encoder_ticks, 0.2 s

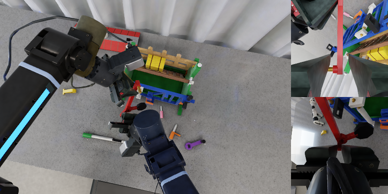R joints 34 115 59 10 -16 -138, 372 58 156, 39 61 -69, 13 -78 -62, 9. L joints -13 131 117 -67 39 37, 438 40 250, -3 -64 -77, 80 45 -40, 33. Camera 311 -16 768, 21 3 -98, 18 -98 1
2439,3357,2724,2156,1861,478,9,1898,3535,3375,1288,2490,2469,33

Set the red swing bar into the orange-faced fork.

2439,3357,2724,2156,1861,478,0,1897,3528,3364,1304,2485,2461,33
